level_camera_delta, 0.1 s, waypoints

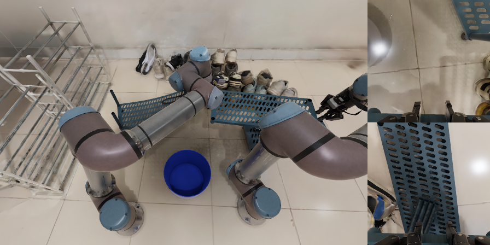R 661 698 499, -24 97 5, -15 1 -99, 35. L 124 703 587, 24 97 -3, 14 -1 99, 36. Camera 1000, -2 83 56, 100 2 0

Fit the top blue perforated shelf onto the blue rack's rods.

R403489544501495501499 L409485511501495498499
